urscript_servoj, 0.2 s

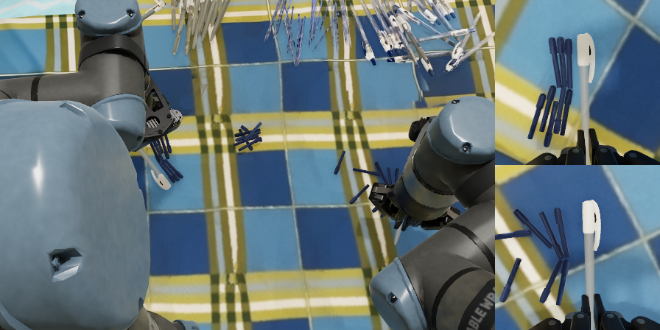R joints -56 -68 -157 -45 90 54, 256 -240 14, -1 -1 -100, -35 -94 1, 8. L joints -83 -96 -134 -43 95 -210, 391 189 15, -7 9 -99, -59 80 11, 7. Camera -16 -14 844, 40 2 -91, 1 -100 -1
servoj([-0.9819, -1.1932, -2.7363, -0.7914, 1.5734, 0.9457]) # right
rq_move(233) # right
servoj([-1.4460, -1.6827, -2.3440, -0.7423, 1.6639, -3.6670]) # left
rq_move(234) # left

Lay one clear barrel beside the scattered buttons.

servoj([-0.8705, -1.1765, -2.7239, -0.8869, 1.5407, 1.0589]) # right
rq_move(254) # right
servoj([-1.5114, -1.7249, -2.2942, -0.7442, 1.6670, -3.6069]) # left
rq_move(255) # left
